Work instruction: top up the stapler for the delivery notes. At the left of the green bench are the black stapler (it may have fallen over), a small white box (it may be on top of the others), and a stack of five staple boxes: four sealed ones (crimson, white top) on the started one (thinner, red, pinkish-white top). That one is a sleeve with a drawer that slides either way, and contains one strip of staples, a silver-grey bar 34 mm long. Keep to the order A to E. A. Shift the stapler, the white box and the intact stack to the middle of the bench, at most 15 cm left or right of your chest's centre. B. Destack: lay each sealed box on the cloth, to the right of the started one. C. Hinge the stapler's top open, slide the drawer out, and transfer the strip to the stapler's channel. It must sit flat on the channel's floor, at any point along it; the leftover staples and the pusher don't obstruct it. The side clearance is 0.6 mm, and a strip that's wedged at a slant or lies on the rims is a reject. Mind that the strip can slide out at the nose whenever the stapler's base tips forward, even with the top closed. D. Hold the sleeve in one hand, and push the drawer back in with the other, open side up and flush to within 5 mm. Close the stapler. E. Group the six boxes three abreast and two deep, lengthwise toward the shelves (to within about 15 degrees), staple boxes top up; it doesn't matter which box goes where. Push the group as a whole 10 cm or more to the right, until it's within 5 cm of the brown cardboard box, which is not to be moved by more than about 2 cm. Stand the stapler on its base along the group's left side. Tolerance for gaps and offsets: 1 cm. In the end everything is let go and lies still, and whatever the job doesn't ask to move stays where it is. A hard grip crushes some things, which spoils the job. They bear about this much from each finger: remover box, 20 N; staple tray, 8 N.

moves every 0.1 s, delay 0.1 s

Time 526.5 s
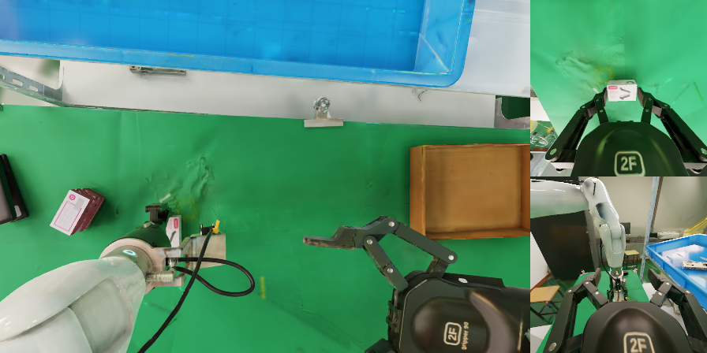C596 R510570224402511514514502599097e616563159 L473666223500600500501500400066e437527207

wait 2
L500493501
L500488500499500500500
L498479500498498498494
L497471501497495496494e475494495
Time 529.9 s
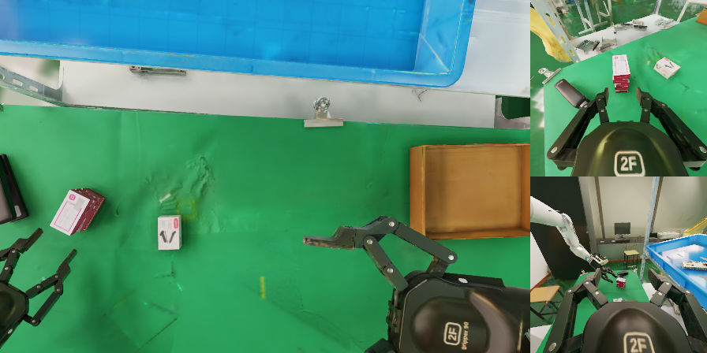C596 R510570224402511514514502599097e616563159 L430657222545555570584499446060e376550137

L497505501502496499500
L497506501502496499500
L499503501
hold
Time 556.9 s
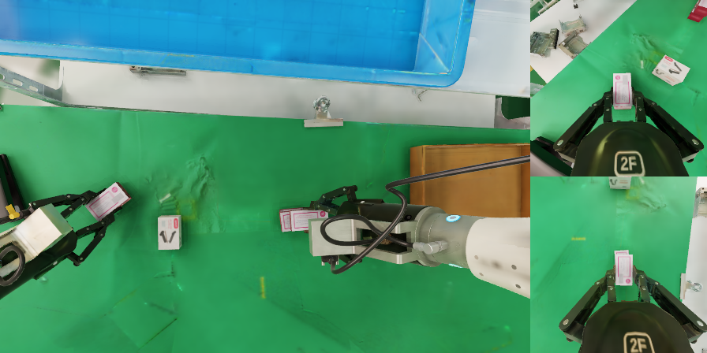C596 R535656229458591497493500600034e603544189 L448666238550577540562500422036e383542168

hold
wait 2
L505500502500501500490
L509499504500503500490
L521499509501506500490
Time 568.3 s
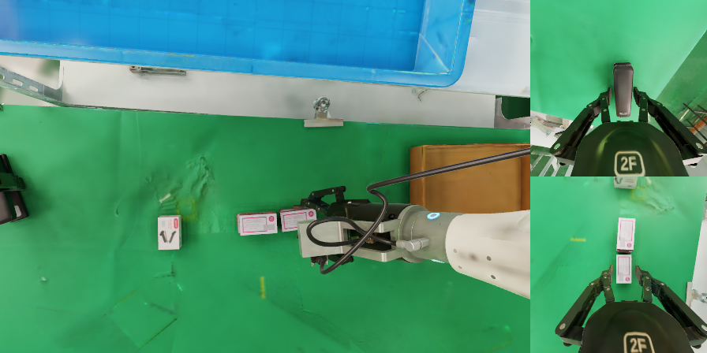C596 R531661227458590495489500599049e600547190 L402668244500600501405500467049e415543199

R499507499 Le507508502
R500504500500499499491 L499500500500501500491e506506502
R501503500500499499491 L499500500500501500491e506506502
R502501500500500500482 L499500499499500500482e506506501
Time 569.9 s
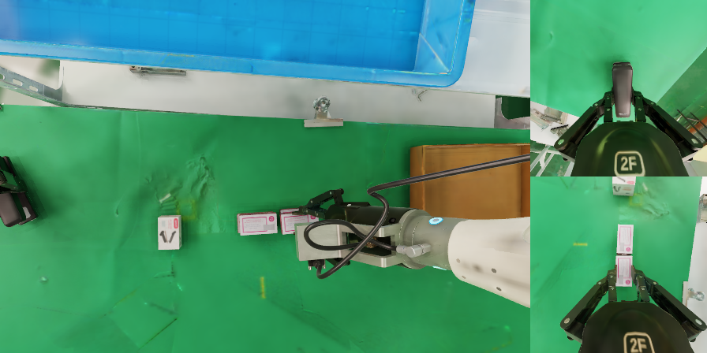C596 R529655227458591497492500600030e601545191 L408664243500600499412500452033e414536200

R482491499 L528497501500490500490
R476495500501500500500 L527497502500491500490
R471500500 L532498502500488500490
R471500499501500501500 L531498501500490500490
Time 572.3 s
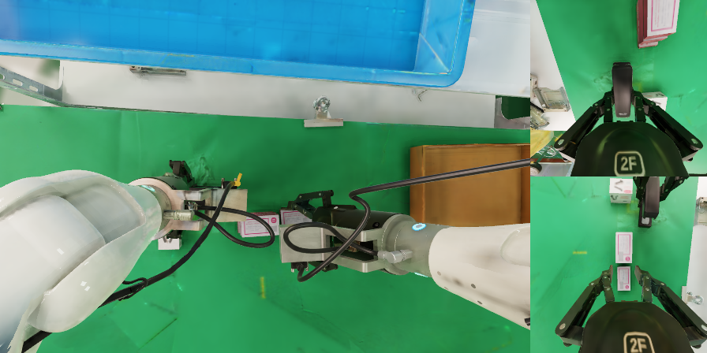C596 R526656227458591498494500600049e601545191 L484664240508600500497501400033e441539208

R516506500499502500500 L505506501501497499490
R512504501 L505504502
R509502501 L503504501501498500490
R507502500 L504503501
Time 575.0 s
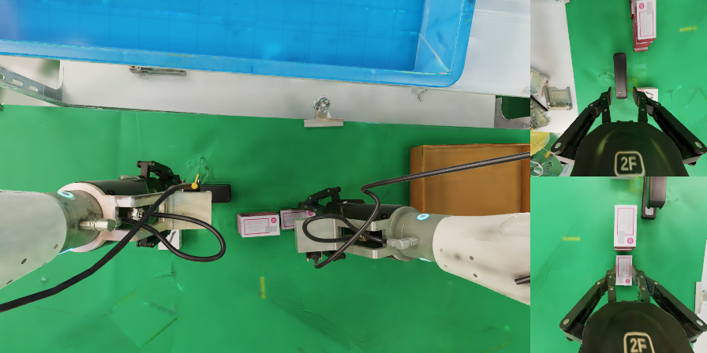C596 R531665227458590497493500600032e600549189 L479652240528596501498501400046e418541201

R498464501500501499495 L477490502499498484500
R495464500 L477491500498498485500
R498480500 L488494500498498491500
R486490499 L494497500499498495500
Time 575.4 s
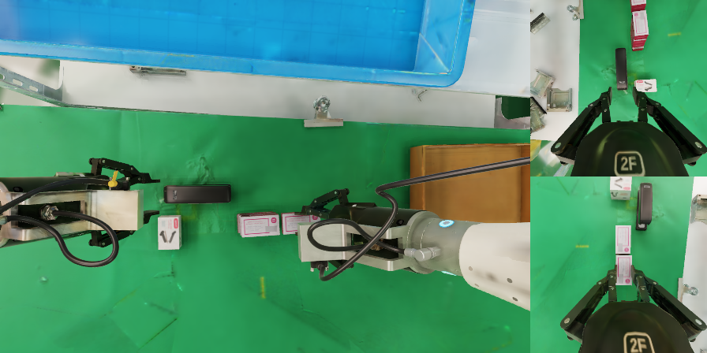C596 R530651228458591497494500600029e602542191 L469649240549587500500500400046e406546193

R474492497500500500506 L497495501500500495500
R464494499 L494497500499499497500
R466499499 L498498500
R475501499501500500500
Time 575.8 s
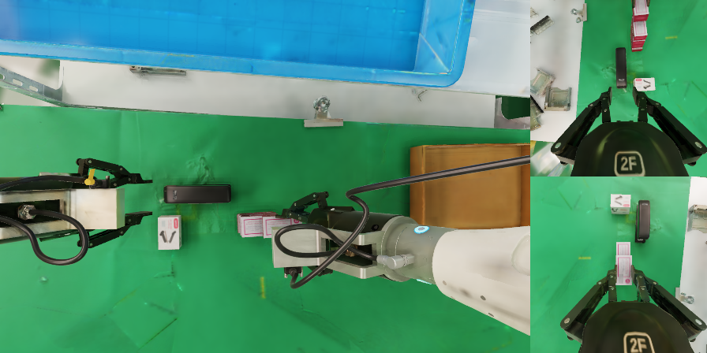C596 R518649226458591497495501600029e598541194 L468648240552585500500499400046e405547192

R483504500
R486508500
R490508498
R496506498
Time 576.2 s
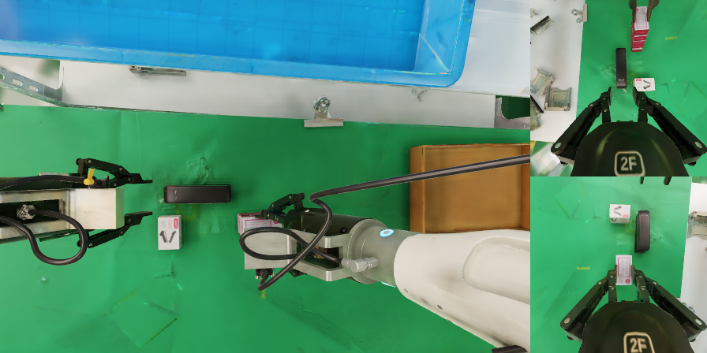C596 R513651226458591498495500600029e595542196 L468648240552585500500500400046e405547192

R500504499500500500516
R500502499500500500516
R500501500500500500511
hold
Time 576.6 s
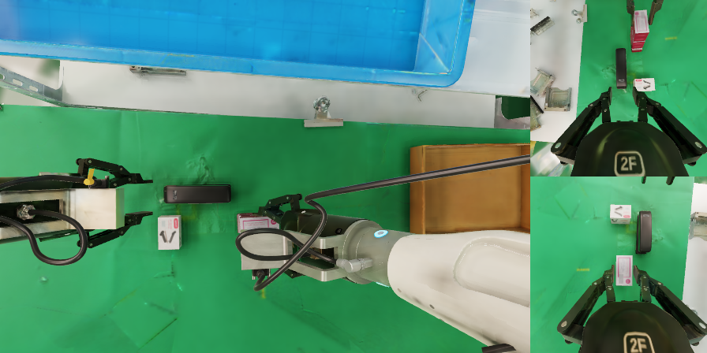C596 R512652226458591498495500600043e595543196 L468648240552585500500500400046e405547192

hold
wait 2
R500497499
R501493499500500499500
R502489500499499496506
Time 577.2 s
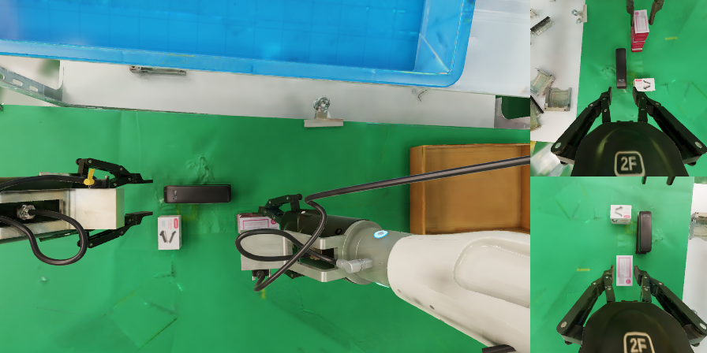C596 R512651226458591498495500600044e594542197 L468648240552585500500500400046e405547192

R503489501499499494506
R501490501500499494500
R502493500500499495500
R503494500500499492500
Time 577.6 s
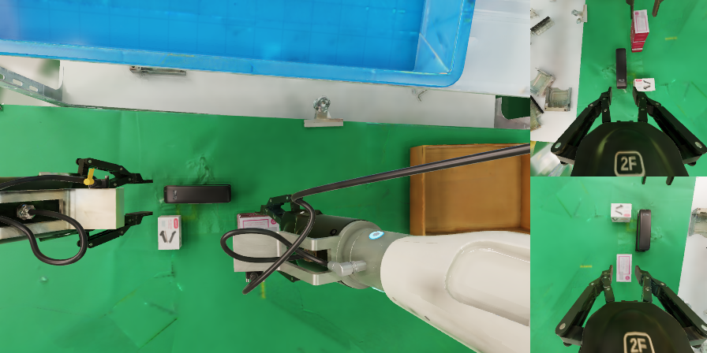C596 R513647226465594497494501600049e588536200 L468648240552585500500500400046e405547192

R506495500500500487500
R504495501501499488500
R503496500501498492500e479494509
R504497500501499493500e483497507
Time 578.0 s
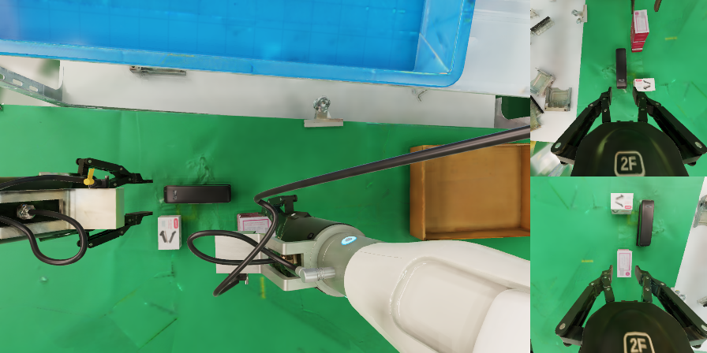C596 R515645226480598497495502600049e580532205 L468648240552585500500500400046e405547192

R500497501500500496500
R499498502
hold
hold
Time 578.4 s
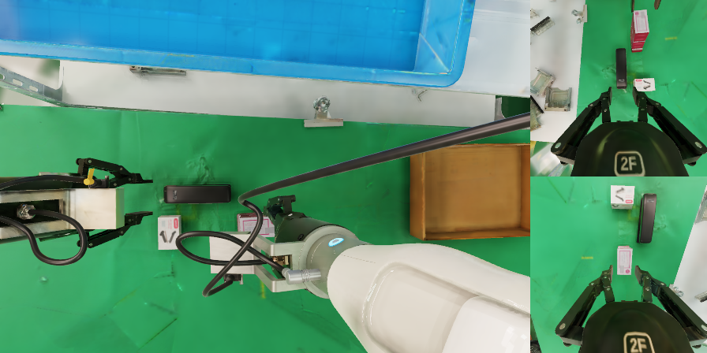C596 R515645226483599497495502600049e576531206 L468648240552585500500500400046e405547192

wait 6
R497504500
R495508500501501500500
R494516500
R495521499501500500500
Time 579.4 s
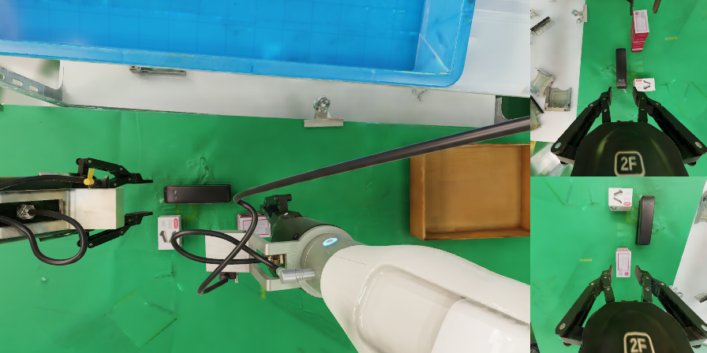C596 R514647226483599498496501600049e576532206 L468648240552585500500500400046e405547192

R497518499
R499512498
R500506499500500500494
R501503499500500500494
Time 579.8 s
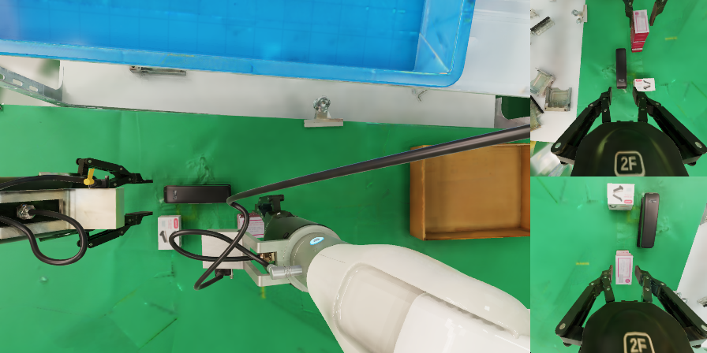C596 R512652226483598499495500600049e575536206 L468648240552585500500500400046e405547192

R501502500500500500487
R502502499500500500487
R502502499500501500487
R502502499500501500490
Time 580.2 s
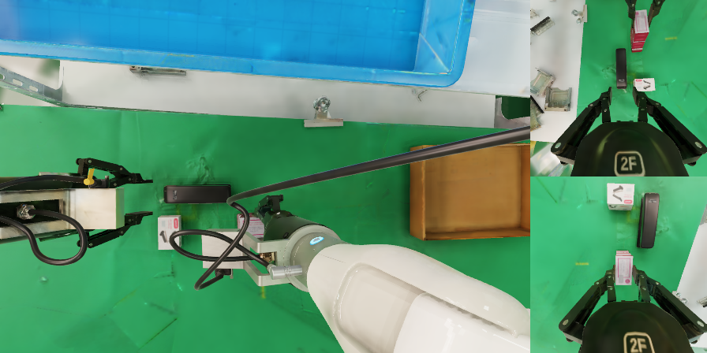C596 R512652226483598499495500600034e575536206 L468648240552585500500500400046e405547192

R501501499500500500493
R501501500500500500494
R501501500500500500495
R501500500500500500495
R500498500500499500505
R500496500500497500500
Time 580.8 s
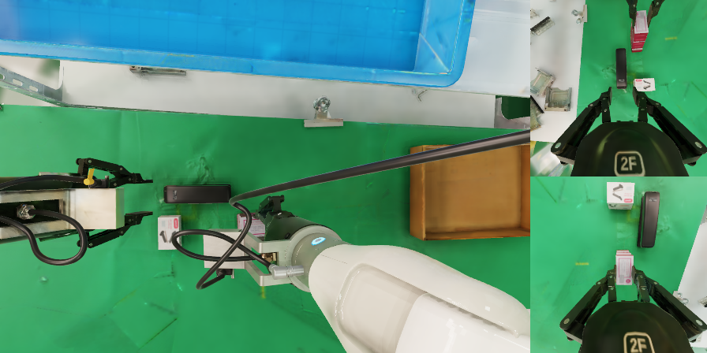C596 R513653226482598499495500600031e575536206 L468648240552585500500500400046e405547192

R502493500500491500500
R504491501500487500500
R509493502500485500500
R514496503500483500500
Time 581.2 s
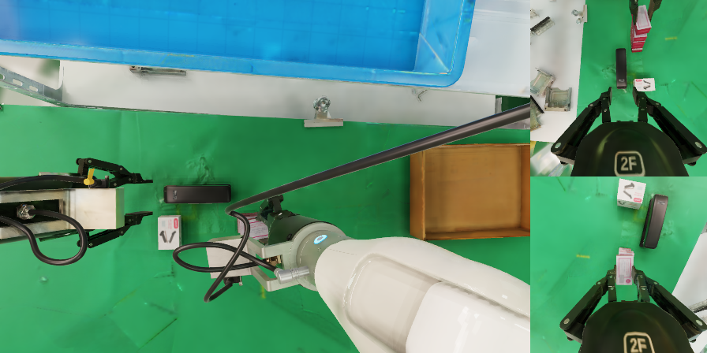C596 R515651226483599497479500598031e576535206 L468648240552585500500500400046e405547192

R517498503500483500500
R517498503500483501500
R518498502499483501500
R518499501499484500500
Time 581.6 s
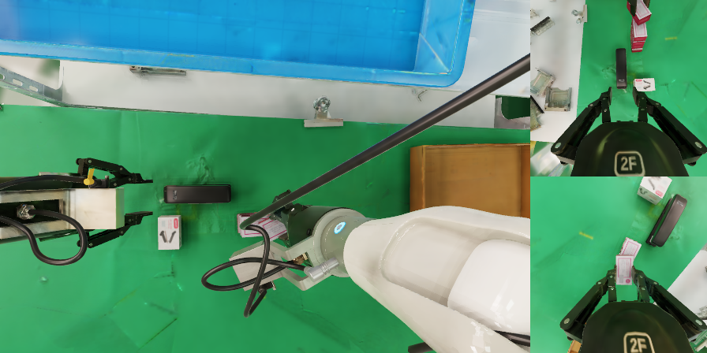C596 R524650227485599492450500587030e578535205 L468648240552585500500500400046e405547192

R517499501500483500500
R517499501500483500500
R517501501499483500500
R515503501499483501500
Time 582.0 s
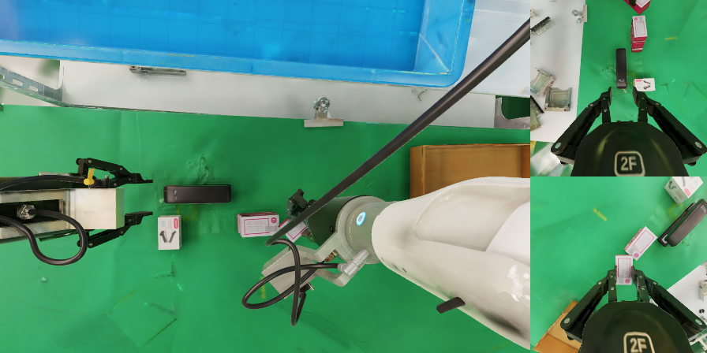C596 R532651228489599488429500570029e578536205 L468648240552585500500500400046e405547192

R513507500500483501500
R513509500500483500500
R515510501500482500500
R515510501500482500500
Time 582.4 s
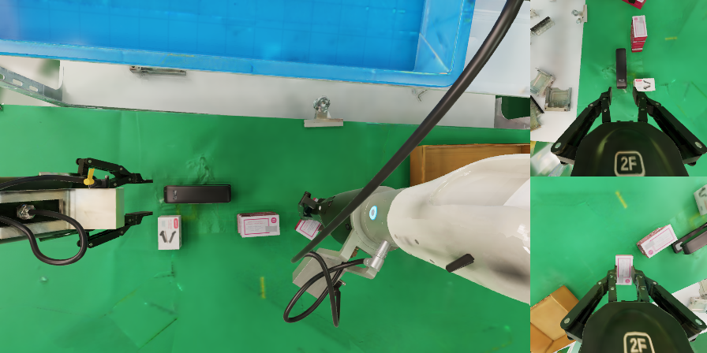C596 R537654229491599486414500551029e577537205 L468648240552585500500500400046e405547192

R516510501499483500500
R515510501499483500500e492501503
R515511500500483500500e493500502
R513509502500482500500
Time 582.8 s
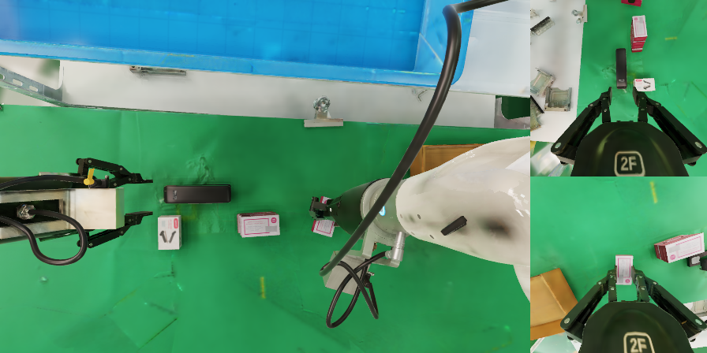C596 R545659229496598483403500523029e575539206 L468648240552585500500500400046e405547192

R512510503500484500500
R510510501500487500500
R508508500500491500500
R503507501500496500500
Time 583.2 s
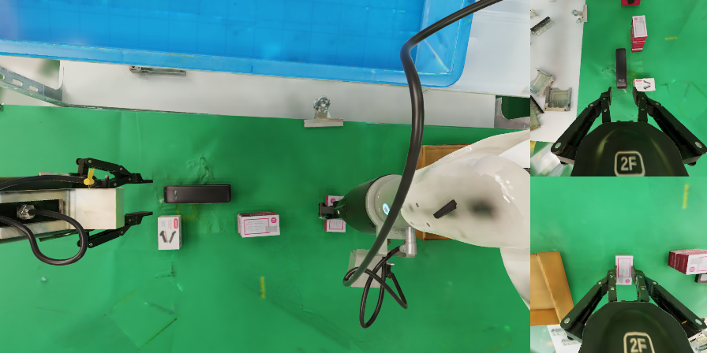C596 R550662230499599483400500504029e573541206 L468648240552585500500500400046e405547192

R500508501
R500508501500498500500
R500507501
R500506501
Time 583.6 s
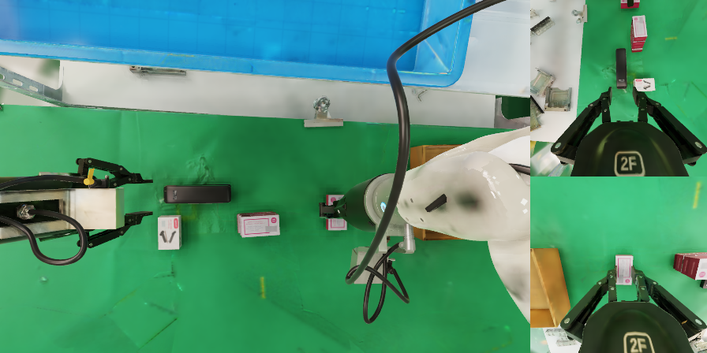C596 R551666230500598483400500500029e572543206 L468648240552585500500500400046e405547192

R499506501
R499506500
R498504500
R499502501
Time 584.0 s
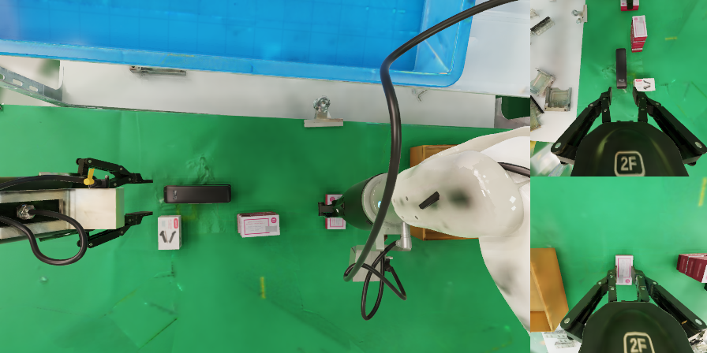C596 R551667230500598483400500500029e571544206 L468648240552585500500500400046e405547192

R499502501
R499502500
R499502500
R499502501
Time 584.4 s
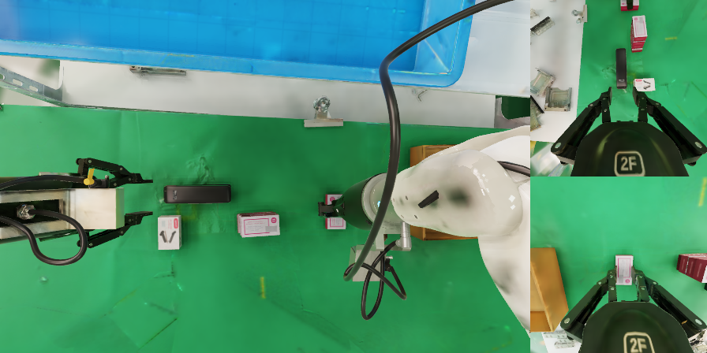C596 R551668230500598483400500500029e571544206 L468648240552585500500500400046e405547192

R499502501
R499501500
R499502500
R499502501
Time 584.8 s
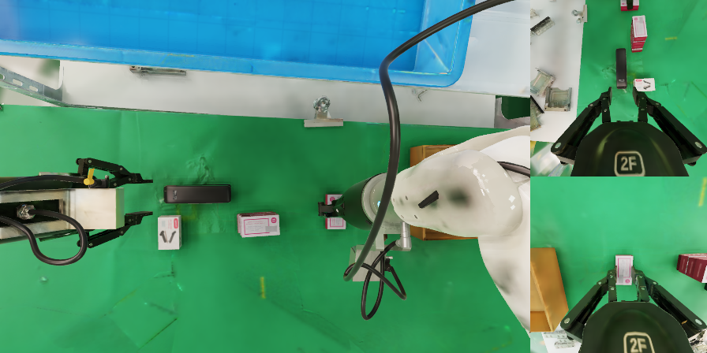C596 R551668230500598483400500500029e571544206 L468648240552585500500500400046e405547192

R499501501
R499501500
R499502500
R499502501501499500514
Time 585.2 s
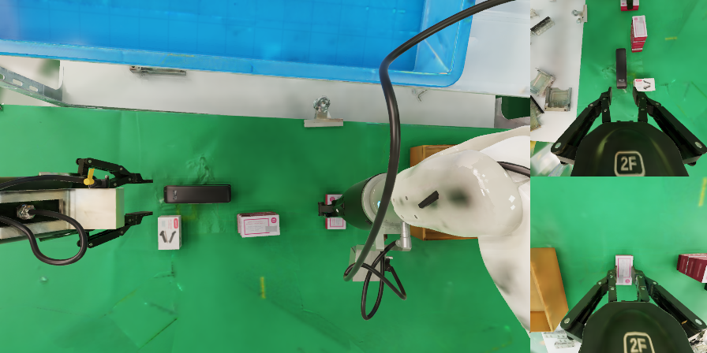C596 R551668230500598483400500500029e571544206 L468648240552585500500500400046e405547192

R499501501500499500511
R499501500500500500507
hold
hold
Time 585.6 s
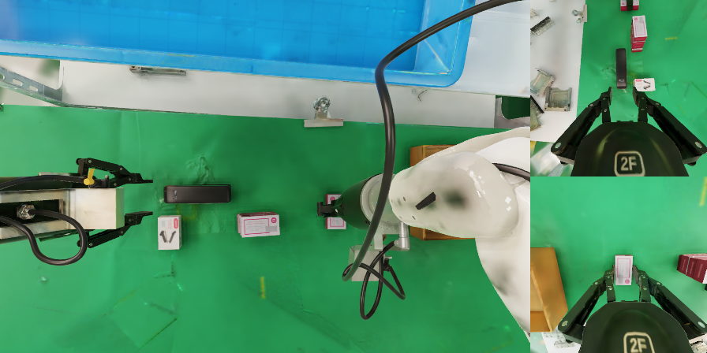C596 R551668230501598483400501500039e571544206 L468648240552585500500500400046e405547192

hold
R500496501
R499492501
R495487500500505500511
R491485499500510501511
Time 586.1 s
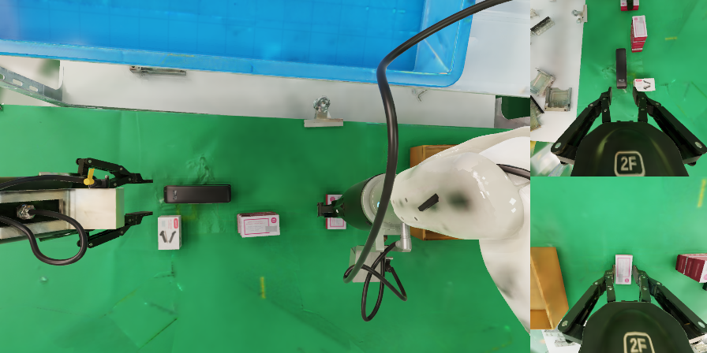C596 R550666230501598483400501503043e571543206 L468648240552585500500500400046e405547192

R487487499500514501507
R485490500500518500500
R482492499500518501500
R482492500501518501500
